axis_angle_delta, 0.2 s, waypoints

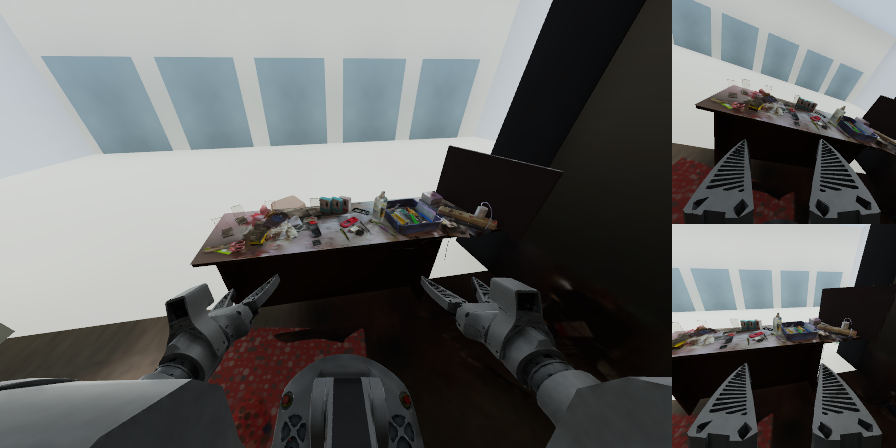R 222 -262 205, 94 -1 -34, -2 -100 -1, 119. L 220 248 196, 93 -3 -36, 9 -94 32, 119. Base. Camera -118 24 608, 84 1 -54, 0 -100 -2

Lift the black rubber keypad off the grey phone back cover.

right position: 0.1 0.2 0.1; rotation: -0.56 -0.11 0.82 0.9; gripper: 7.9
left position: 0.0 0.1 0.0; gripper: 7.9
